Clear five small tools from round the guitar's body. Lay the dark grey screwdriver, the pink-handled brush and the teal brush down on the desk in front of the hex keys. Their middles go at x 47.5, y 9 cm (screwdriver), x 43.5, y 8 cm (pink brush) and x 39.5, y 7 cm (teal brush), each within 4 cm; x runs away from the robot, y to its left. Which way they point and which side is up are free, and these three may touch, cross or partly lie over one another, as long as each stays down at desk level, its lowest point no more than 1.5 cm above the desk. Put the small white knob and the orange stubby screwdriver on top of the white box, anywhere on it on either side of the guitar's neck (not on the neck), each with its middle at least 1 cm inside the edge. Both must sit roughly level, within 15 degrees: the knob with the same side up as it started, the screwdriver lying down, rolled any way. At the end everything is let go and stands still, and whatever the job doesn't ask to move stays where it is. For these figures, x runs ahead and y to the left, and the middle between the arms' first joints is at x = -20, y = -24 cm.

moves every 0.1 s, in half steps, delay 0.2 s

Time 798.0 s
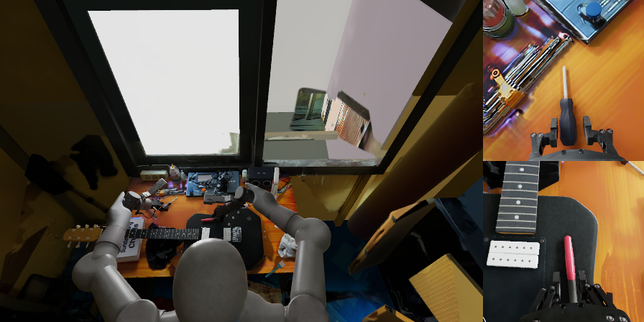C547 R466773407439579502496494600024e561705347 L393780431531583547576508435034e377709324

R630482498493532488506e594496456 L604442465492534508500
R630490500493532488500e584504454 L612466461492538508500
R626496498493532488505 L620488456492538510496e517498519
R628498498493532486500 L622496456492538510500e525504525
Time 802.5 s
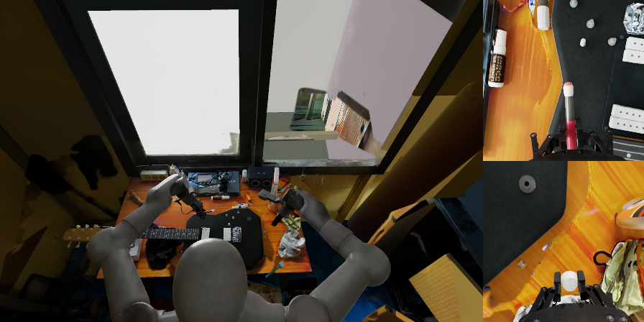C547 R529773397478597514558501581021e593700327 L440771416530594514535503407012e389699336

R403494425502494496490 L390512545504454502490
R396500423502492496490 L392522545504456502490
R394504419500494498490 L398538539502460500490
R398506421500494500490 L408546536502462500490
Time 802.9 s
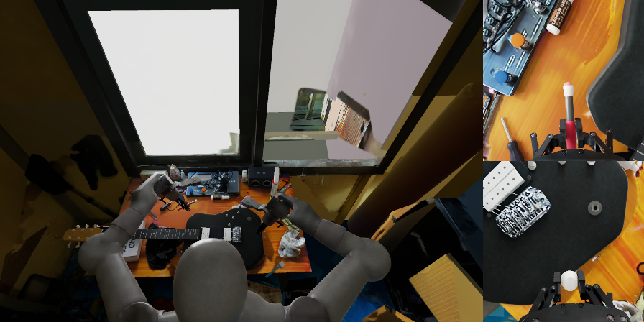C547 R511772384478597515557500582021e590696330 L420773425523594525560507421012e385701333

R415504436e458470536 L431550525502470502490
R432504447e458458532 L453548518500480500490
R461498472 L473536511500488500490
R475500481 L484522507500492500490
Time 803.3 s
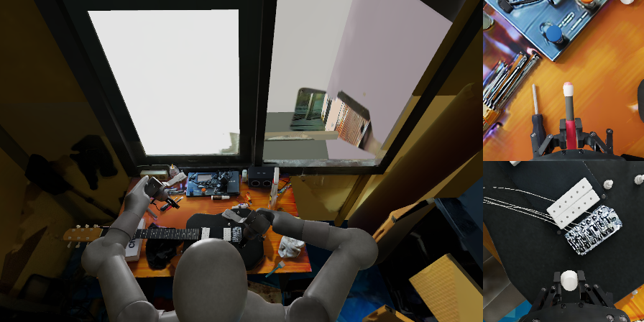C547 R493773370478596514556501583021e583694337 L404782431516594531576508436012e386706333

R488500493 L498510502
R496500496e494484502 L502504500
Re498486500
hold
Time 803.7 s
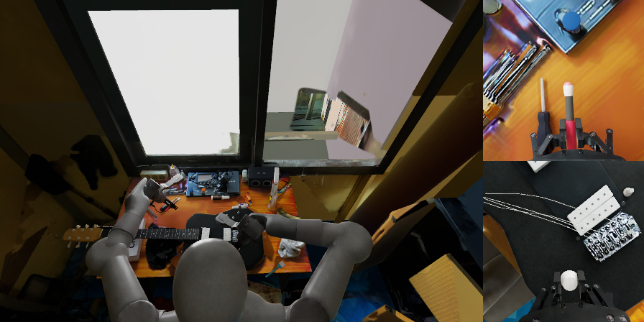C547 R490773368478597514555501584021e580691339 L402785432515594532578508439012e387708334

hold
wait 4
R498510502 L502512500
R498522502 L504524500
R498538498 L502536500
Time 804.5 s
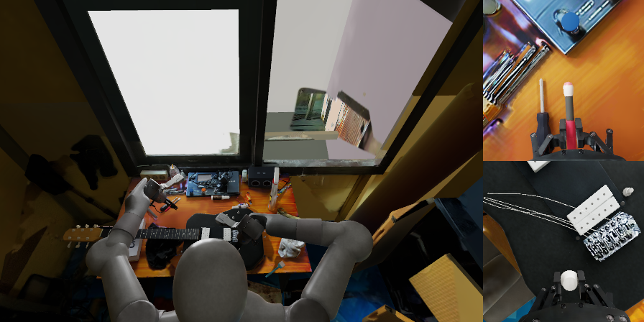C547 R490773368478596515554499584021e579691339 L402785432515594532578508438012e388709334

R500548498e492508506 L500542500
R500536496e492498506 L500532498
R502518498 L500518498
R500504502500500500515 L498506502500500500514
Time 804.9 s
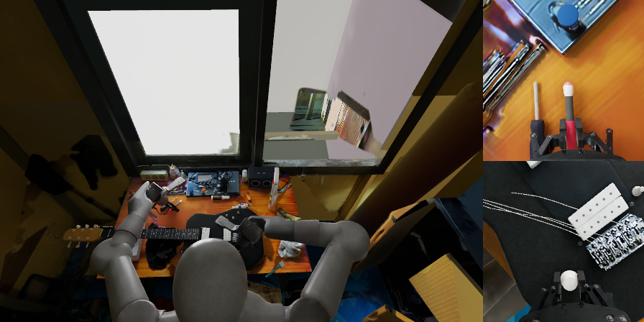C547 R490781368478597514554500584021e578692340 L403793432515594532578508438012e389711335

R500502500500500500515 L498502500500500500512
R500502500500500500512 L498500500500500500509
Re498488500 L498500498
Re498488500 L498500498
